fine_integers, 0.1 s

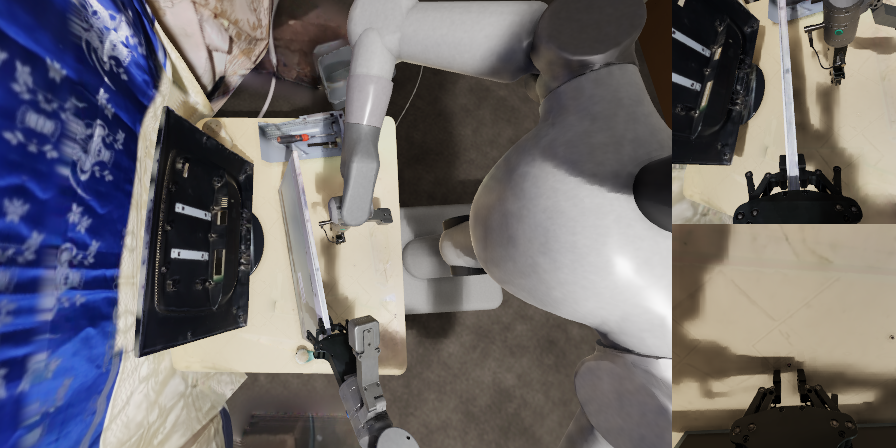R 351 -74 26, 13 3 -99, -16 99 1, 18. L 384 157 242, 34 -63 -69, -93 -13 -34, 12. Camera 355 61 839, -1 -20 -98, -100 7 0
35083,-7447,2610,-2364,29951,255,1843,38408,15686,24238,19111,-19106,11005,1166

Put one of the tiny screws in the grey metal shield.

35072,-7359,2083,-2384,29951,259,1840,38384,15663,24261,19087,-19105,10996,0
